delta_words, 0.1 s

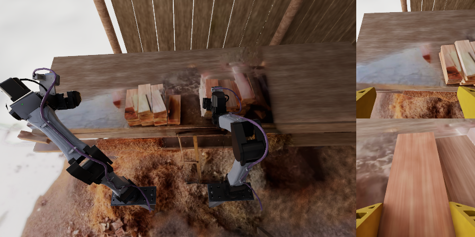R 185 852 612, 2 53 85, 100 0 -2, 69. L -468 598 452, -3 64 76, 100 0 4, 93. Camera 959, -1 87 50, 100 1 0

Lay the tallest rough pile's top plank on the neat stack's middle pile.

R left 1 up 19 near 1 tipaway 0 close 14 L tipaway 0
